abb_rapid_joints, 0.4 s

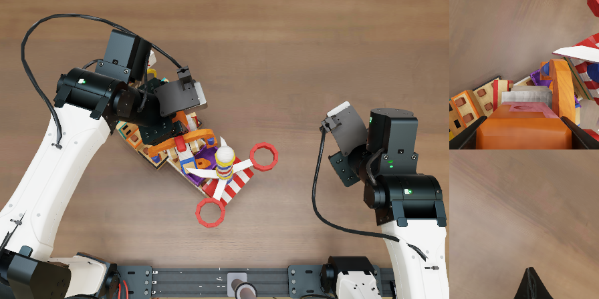R joints 0 56 54 -53 0 -33, 257 -247 201, 57 -1 -82, 45 -83 32, 0. L joints -18 89 83 -65 23 50, 303 80 215, 17 -47 -87, -95 -31 -1, 52. Camera 32 -2 896, 29 -1 -96, 0 -100 1
T_ROB_R: MoveAbsJ [-0.1,56.2,54.1,-53.2,-0.2,-33.4], vmax, fine, tool0;
T_ROB_R: g_MoveTo 0.0;
T_ROB_L: MoveAbsJ [-17.8,88.6,83.1,-65.1,23.2,50.0], vmax, fine, tool0;
T_ROB_L: g_MoveTo 52.1;

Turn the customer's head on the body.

T_ROB_L: MoveAbsJ [-17.6,88.9,83.2,-65.2,23.2,50.2], vmax, fine, tool0;
T_ROB_L: g_MoveTo 63.1;
